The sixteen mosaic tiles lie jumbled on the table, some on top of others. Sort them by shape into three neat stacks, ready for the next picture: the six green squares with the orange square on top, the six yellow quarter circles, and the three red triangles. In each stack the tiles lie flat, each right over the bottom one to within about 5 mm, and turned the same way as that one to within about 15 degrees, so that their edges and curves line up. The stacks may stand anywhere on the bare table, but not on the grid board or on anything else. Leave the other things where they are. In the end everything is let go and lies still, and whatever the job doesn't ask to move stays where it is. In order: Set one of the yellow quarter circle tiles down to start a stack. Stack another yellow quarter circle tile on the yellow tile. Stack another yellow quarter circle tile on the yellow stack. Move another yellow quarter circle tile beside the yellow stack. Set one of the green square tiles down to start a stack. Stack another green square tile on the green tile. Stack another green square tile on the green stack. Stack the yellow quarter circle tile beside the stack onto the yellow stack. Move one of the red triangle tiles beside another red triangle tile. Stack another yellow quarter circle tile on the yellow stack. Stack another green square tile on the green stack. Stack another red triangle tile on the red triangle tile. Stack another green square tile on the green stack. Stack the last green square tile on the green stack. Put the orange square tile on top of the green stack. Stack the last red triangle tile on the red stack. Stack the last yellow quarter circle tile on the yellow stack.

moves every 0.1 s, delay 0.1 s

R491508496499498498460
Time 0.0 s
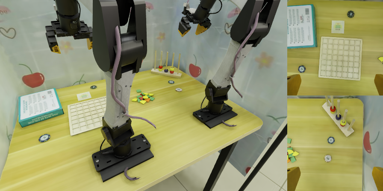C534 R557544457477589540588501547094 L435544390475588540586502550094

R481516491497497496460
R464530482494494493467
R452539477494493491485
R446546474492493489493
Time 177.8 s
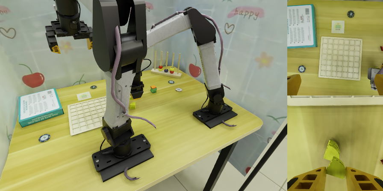C534 R486606402495600500457497590024 L435544390475588540586502551094

R493491497501501504500
R495492498501500503500
R497493500
R497494500
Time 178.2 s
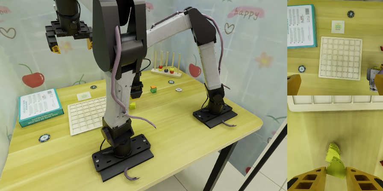C534 R484605401493600500458497591024 L435544390475588540586502551094

R499495500
R499495501
R499496501
R499498501
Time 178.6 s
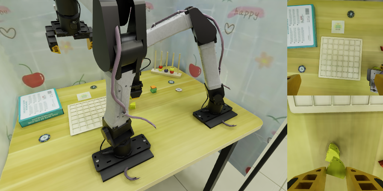C534 R484604401492600501458496591024 L435544390475588540586502551094

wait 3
R502509500500498497500
R504518500500495494500
R505524500499496493500
R507529500499496491500
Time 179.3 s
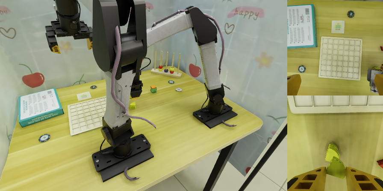C534 R484604401492600501457496590024 L435544390475588540586502551094

R508530500499497491500
R508527500499498491500
R507522500499498493500
R507520500499498493500
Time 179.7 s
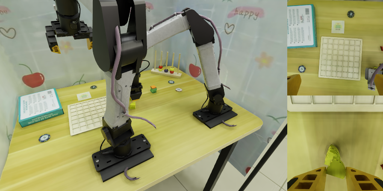C534 R484607401495600501456497590024 L435544390475588540586502551094

R507519500499498493500
R507518500499498494500
R507518500499498494500
R507517500499499494500
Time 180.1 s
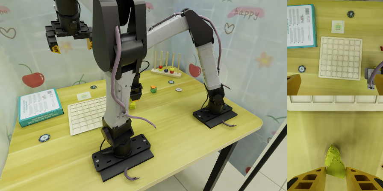C534 R484608401495600501455498589024 L435544390475588540586502551094

R506515500499499495500
R505510500500499496500
R504505500
R503502500
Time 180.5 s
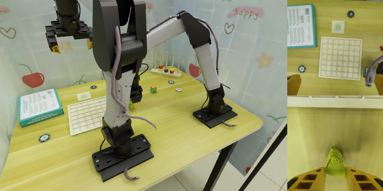C534 R485612401499600500454500589024 L435544390475588540586502551094

R503502500
R502501500
R502501500
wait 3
R502500500
R503500500
R503500500
R503500500
R503500500
R503500500
R503499500
R501498500
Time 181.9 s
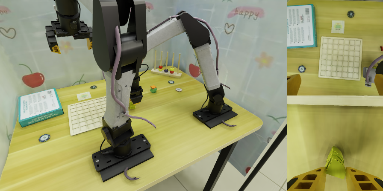C534 R486612401500600500454500589024 L435544390475588540586502551094

R500498500
R500497500
R500497500
R499497500
R499497500
R499497500
R499497500
R499497500
R499497500
R499498500
R499498500
R499498500
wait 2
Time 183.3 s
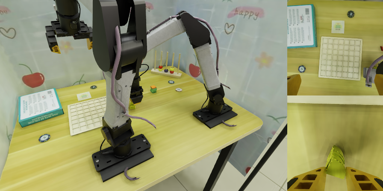C534 R486612401500600500454500589024 L435544390475588540586502551094

hold
hold
R500500500500501500517
R500500500500501500517
R500500500500501500510
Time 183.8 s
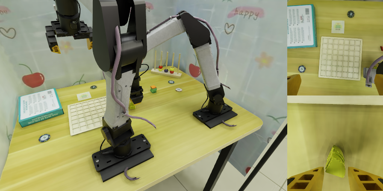C534 R486612401500600500454500589035 L435544390475588540586502551094

hold
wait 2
R498493500500500503500
R497486500500500505500
R496479500500500506500
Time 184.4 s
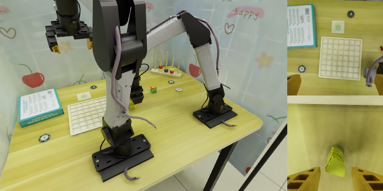C534 R486610401498600500454499589040 L435544390475588540586502551094

R495477500500500507500
R501474502499510504500
R507469504498519500500
R511470506498532498500
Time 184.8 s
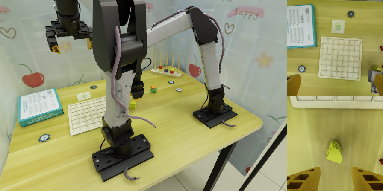C534 R487603401495600501457497590040 L435544390475588540586502551094

R507471509498542500500
R507480511499543500500
R506488511499541500500
R500493508499528501500
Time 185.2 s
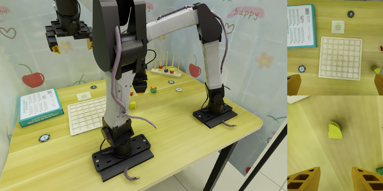C534 R494596403501600500497500600040 L435544390475588540586502551094

R497495505500517502500
R496496503500509502500
R495496502500505502500
R496496502500503502500
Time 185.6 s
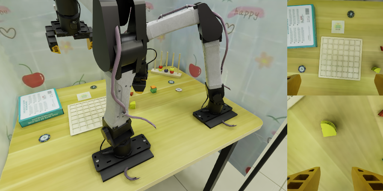C534 R494596404501600500511500599040 L435544390475588540586502551094

R496496502
R496497502
R496497502
R496497502
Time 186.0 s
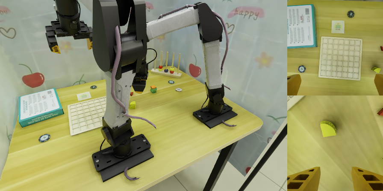C534 R494596404501600500512500599040 L435544390475588540586502551094

R497498501
hold
hold
hold
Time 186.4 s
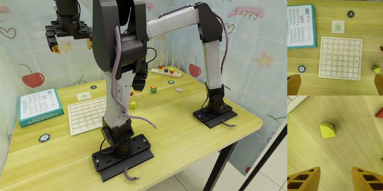C534 R493595404500600500512500599040 L435544390475588540586502551094

hold
hold
hold
hold
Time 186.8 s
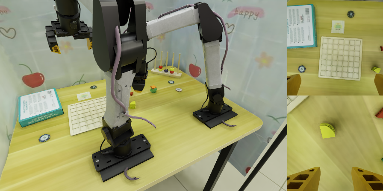C534 R493595404500600500512500599040 L435544390475588540586502551094

hold
hold
hold
hold
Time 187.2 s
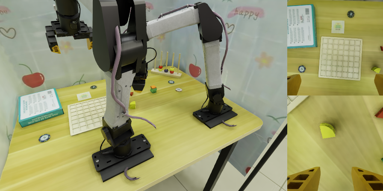C534 R493595404500600500512500599040 L435544390475588540586502551094

hold
hold
hold
hold
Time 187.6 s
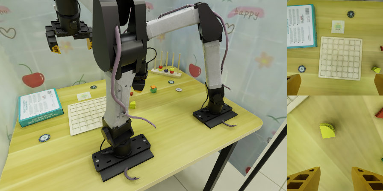C534 R493595404500600500512500599040 L435544390475588540586502551094

done
